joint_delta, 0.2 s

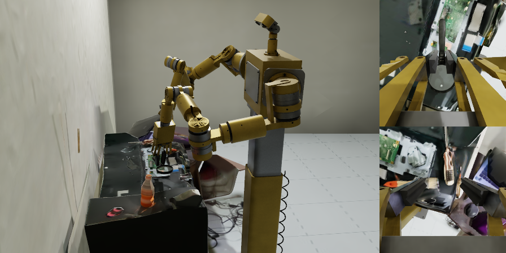R joints -49 49 71 -119 53 118 33, 454 -314 82, 31 12 -94, 34 -94 0, 76. L joints 9 71 -12 -85 -78 80 -9, 476 115 86, 11 -32 -94, -94 -34 0, 15. Camera 509 1776 864, -10 -93 -34, -99 10 0

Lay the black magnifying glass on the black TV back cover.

R611320242465603305680502 L503478502502543504372485
